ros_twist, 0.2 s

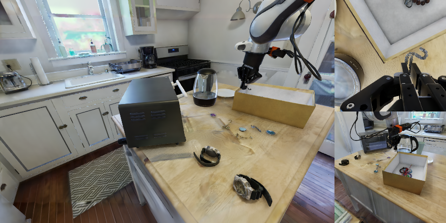R 581 -242 156, 14 -7 -99, -91 39 -16, 10. Camera 302 467 382, 71 -53 -47, -63 -78 -6

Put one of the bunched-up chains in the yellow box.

twist: {linear: {x: -0.032, y: -0.098, z: -0.001}, angular: {x: -0.02, y: 0.01, z: -0.02}}
gripper: {position: 0.000}
